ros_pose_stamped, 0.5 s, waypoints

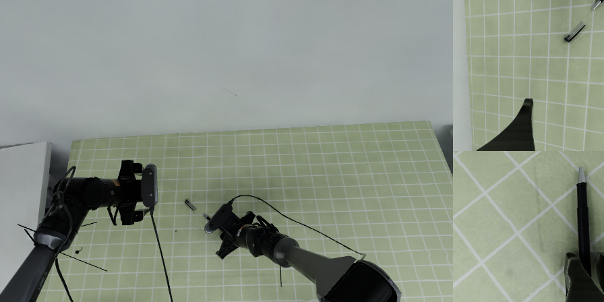R 297 -22 14, 31 38 -87, 76 -65 -1, 18. L 361 174 184, 35 -26 -90, -93 -1 -36, 81. Camera 74 -34 895, 48 0 -88, -4 -100 -2
right_pose: {position: {x: 0.2972, y: -0.0215, z: 0.0136}, orientation: {x: -0.879, y: -0.403, z: -0.229, w: 0.109}}
right_gripper: {position: 0.0175}
left_pose: {position: {x: 0.3607, y: 0.1743, z: 0.1840}, orientation: {x: -0.674, y: 0.704, z: -0.220, w: 0.039}}
left_gripper: {position: 0.0811}

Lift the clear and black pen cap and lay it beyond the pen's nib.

right_pose: {position: {x: 0.2884, y: -0.0278, z: 0.0484}, orientation: {x: -0.857, y: -0.450, z: -0.220, w: 0.117}}
right_gripper: {position: 0.0000}
left_pose: {position: {x: 0.3832, y: 0.1489, z: 0.1539}, orientation: {x: -0.597, y: 0.781, z: -0.183, w: 0.007}}
left_gripper: {position: 0.0801}
